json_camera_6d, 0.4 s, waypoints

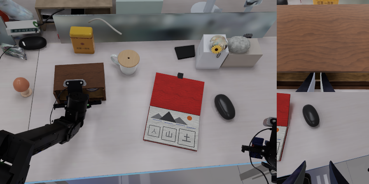R 382 158 742, 4 -17 98, 99 16 -2, 39. L -232 10 935, -14 -47 87, 99 -7 12, 10. Camera 865, 7 -50 -86
{"right": {"position": [0.382, 0.158, 0.742], "rotation": [0.152, -0.973, -0.173, 0.987, 0.158, -0.018], "gripper": 0.039}, "left": {"position": [-0.232, 0.010, 0.935], "rotation": [-0.006, -0.879, -0.478, 0.990, -0.071, 0.119], "gripper": 0.010}}

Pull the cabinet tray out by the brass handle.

{"right": {"position": [0.382, 0.158, 0.742], "rotation": [0.152, -0.973, -0.172, 0.987, 0.157, -0.019], "gripper": 0.040}, "left": {"position": [-0.227, 0.059, 0.910], "rotation": [-0.003, -0.884, -0.467, 0.990, -0.069, 0.124], "gripper": 0.000}}
